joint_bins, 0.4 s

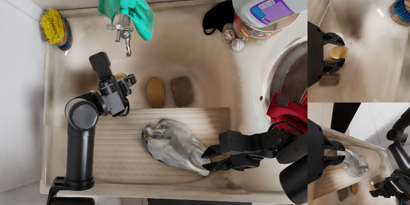R joints -6 -43 36 -134 -2 53 69, 210 -25 23, -28 68 -68, 95 10 -29, 18. L joints -13 18 -4 -92 75 62 64, 471 275 -92, 37 14 -92, 36 -93 0, 54. Camera 299 -1 850, 10 17 -98, 2 -99 -16

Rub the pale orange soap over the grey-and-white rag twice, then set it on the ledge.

128 129 130 130 129 127 127 45 148 137 130 75 136 126 140 32
